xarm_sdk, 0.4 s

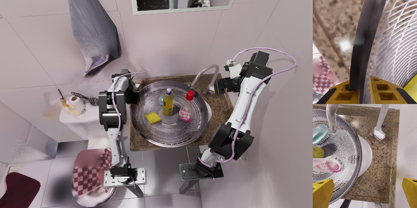R 300 -321 299, 52 7 -85, 12 -99 0, 87. L 408 128 52, 3 -22 -97, -31 -93 20, 8. Camera -171 36 930, 54 -3 -84, -8 -100 -1
right.set_servo_cartesian([300.2, -320.7, 299.4, -179.8, -31.6, 6.7])
right.set_gripper_position(786)
left.set_servo_cartesian([408.1, 128.5, 52.0, 168.3, -5.7, -17.0])
left.set_gripper_position(68)

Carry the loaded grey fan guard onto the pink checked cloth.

right.set_servo_cartesian([300.1, -320.5, 299.2, -179.6, -31.6, 6.7])
right.set_gripper_position(796)
left.set_servo_cartesian([410.6, 118.1, 56.8, 164.7, -7.2, -17.0])
left.set_gripper_position(0)
